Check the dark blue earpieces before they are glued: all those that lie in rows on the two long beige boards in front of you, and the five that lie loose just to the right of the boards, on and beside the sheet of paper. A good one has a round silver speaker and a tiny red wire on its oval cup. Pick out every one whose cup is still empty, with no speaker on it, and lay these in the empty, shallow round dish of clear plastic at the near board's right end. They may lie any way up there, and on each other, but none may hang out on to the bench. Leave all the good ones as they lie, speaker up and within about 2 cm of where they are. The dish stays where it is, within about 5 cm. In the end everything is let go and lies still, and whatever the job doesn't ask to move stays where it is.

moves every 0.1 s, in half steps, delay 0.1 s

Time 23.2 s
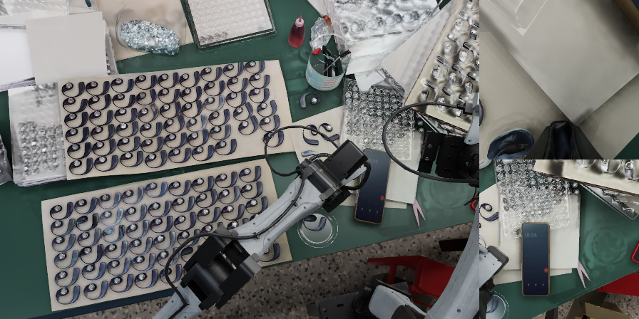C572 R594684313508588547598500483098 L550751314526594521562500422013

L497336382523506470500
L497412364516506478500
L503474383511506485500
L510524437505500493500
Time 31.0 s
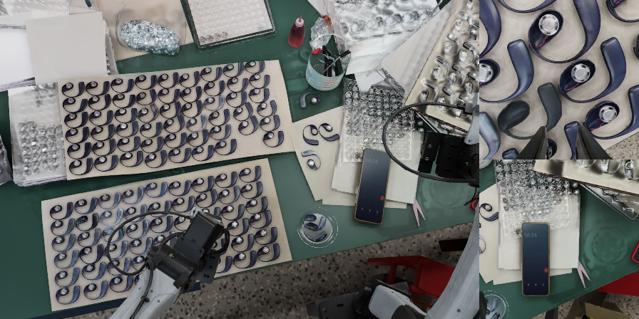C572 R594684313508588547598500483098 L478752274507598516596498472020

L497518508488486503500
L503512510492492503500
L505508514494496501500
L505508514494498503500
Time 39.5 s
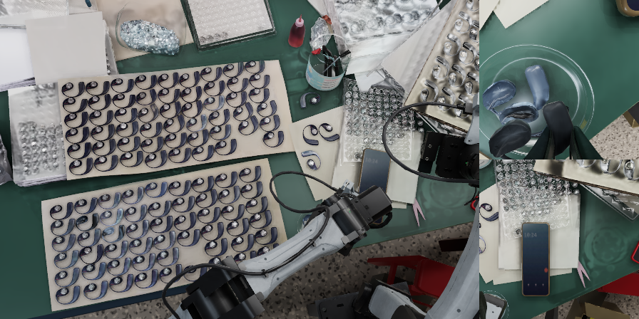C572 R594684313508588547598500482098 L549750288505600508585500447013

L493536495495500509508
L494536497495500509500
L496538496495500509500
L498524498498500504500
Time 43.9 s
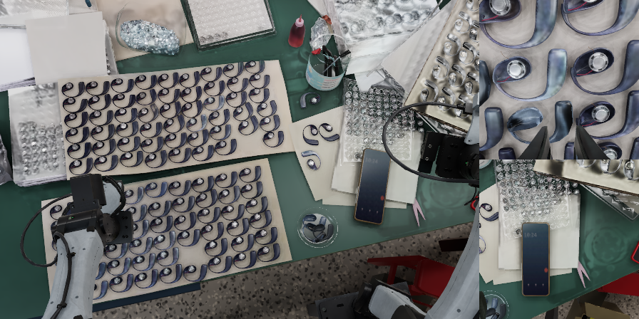C572 R594684313508588547598500482098 L432751290497599517600502507018

hold
hold
hold
hold
hold
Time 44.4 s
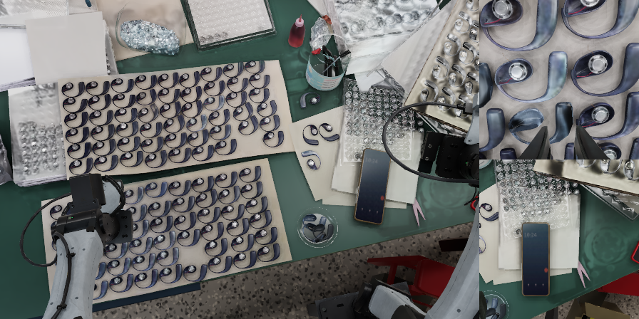C572 R594684313508588547598500482098 L432750290497598517600502507018

hold
L496508496498498500482
L489514493494496499482
L487520491492494499500
L487524491490494497500
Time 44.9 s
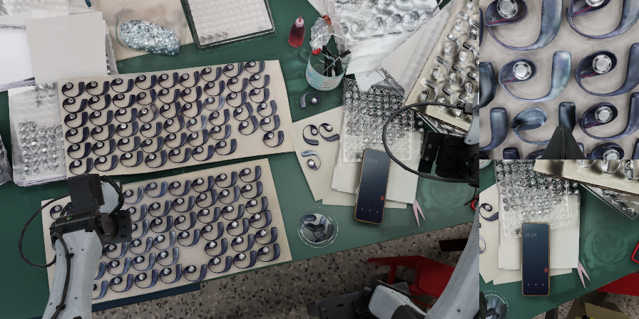C572 R594684313508588547598500482098 L430751290497599517600502510000

L493528491490496497500
L495526492490498497500
L499526494490500497500
L502528496490500497500
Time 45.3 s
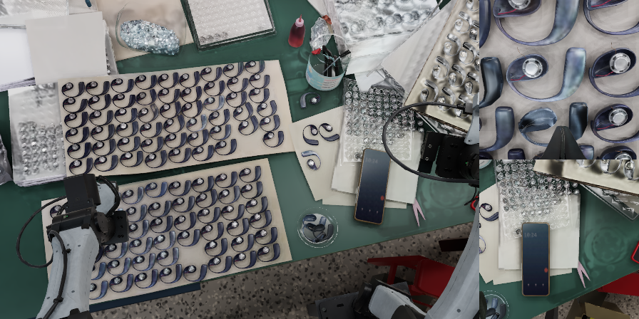C572 R594684313508588547598500482098 L429753289497599514599501511000

L502528496488500497500
L502528496488500497500
L502526496490500497500
L501526494490500497500
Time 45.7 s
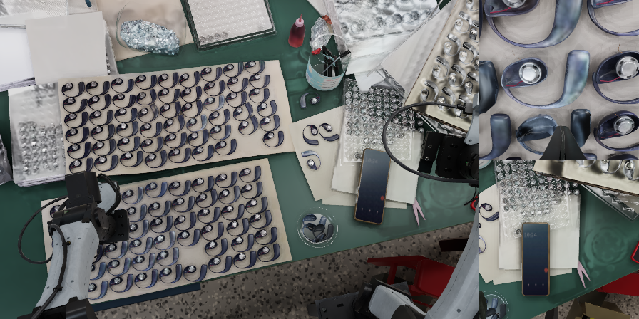C572 R594684313508588547598500482098 L429755290498599510599501511000

L503522494492500497500
L501518494492500499500
L502514496494500499500
L502514496494500499500
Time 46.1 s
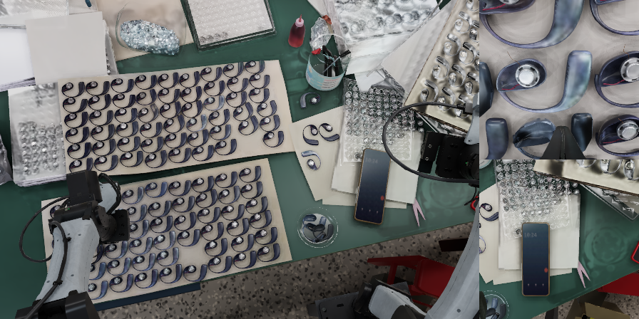C572 R594684313508588547598500482098 L429756290498600509599501511000

L503514494494500499500
L503516492494500499500
L503512492494500499500
L503508494
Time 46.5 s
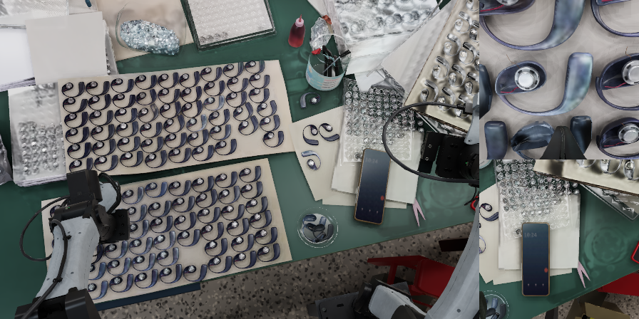C572 R594684313508588547598500482098 L429757289499600508599500511000

L502506496
L502502496
L502502496
hold
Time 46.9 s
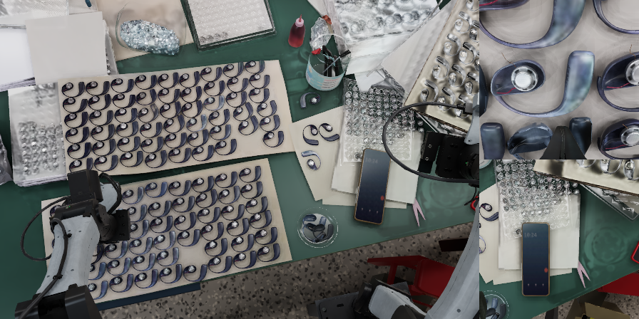C572 R594684313508588547598500482098 L429758289499600507599500511000

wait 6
L496500498
L492500497500496500500
L490500497
L486500497500494500500
L488498499
L492498499
L495486507506498501500
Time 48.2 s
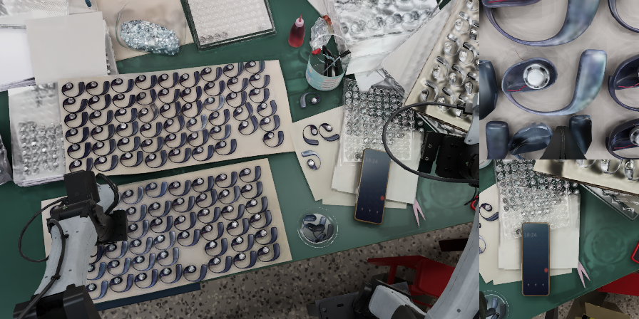C572 R594684313508588547598500482098 L428758289499600507599500513000

L493474515512500503500
L492460519517500504500
L490448523521498506500
L500452516521502506500
L509460509517504504500
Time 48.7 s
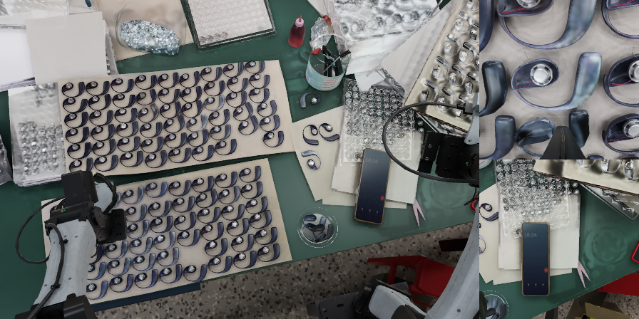C572 R594684313508588547598500482098 L428753290497599513599501513000

L520478500510508503519
L525494490504508502519
L521504488500506500514
L509502493
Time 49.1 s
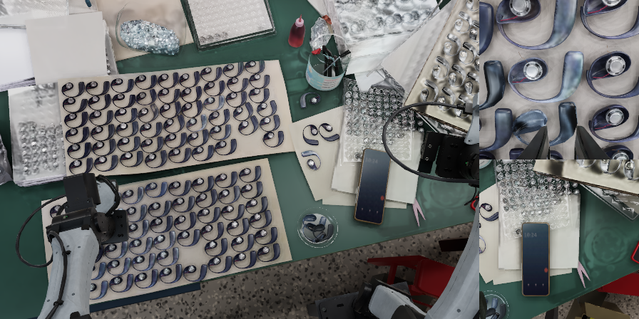C572 R594684313508588547598500482098 L431752289497599515600502509019

hold
L500496500
L500494502
L500494502
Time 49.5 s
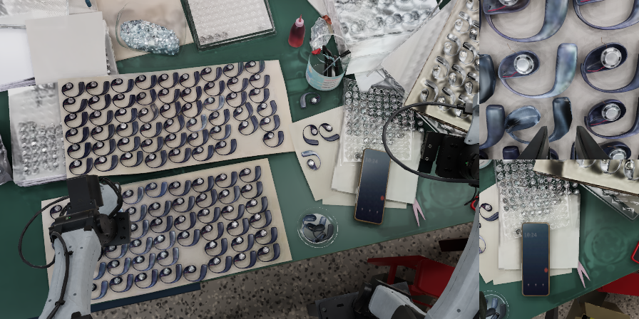C572 R594684313508588547598500482098 L431752288497599514600502509019

L500494504
L500496504
L500498504
hold
